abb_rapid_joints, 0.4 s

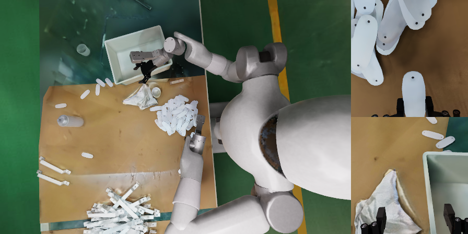R joints -6 14 23 -117 -15 55 52, 460 -320 204, 77 22 -60, 28 -96 1, 71. L joints -92 12 131 -120 -76 53 6, 195 53 64, -1 0 -100, -95 31 0, 26. Camera 287 -31 994, 0 -7 -100, -100 7 0
T_ROB_R: MoveAbsJ [-5.6,14.0,23.2,-117.5,-15.0,55.1,52.2], vmax, fine, tool0;
T_ROB_R: g_MoveTo 70.6;
T_ROB_L: MoveAbsJ [-92.3,11.9,131.3,-119.7,-76.0,53.0,5.8], vmax, fine, tool0;
T_ROB_L: g_MoveTo 25.8;

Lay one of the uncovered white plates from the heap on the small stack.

T_ROB_L: MoveAbsJ [-92.9,18.1,131.7,-120.1,-75.2,52.9,5.0], vmax, fine, tool0;
T_ROB_L: g_MoveTo 21.6;
